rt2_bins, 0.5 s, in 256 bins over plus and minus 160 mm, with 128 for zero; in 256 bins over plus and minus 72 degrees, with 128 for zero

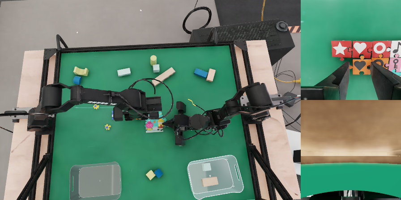R -25 -73 10, 10 90 -43, -99 12 0, 0. L 14 48 16, 0 0 -100, 0 -100 0, 24. Camera -204 -12 971, 29 0 -96, -5 -100 -1

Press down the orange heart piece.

0 128 128 128 128 128 128 255 128 128 128 128 128 128 129
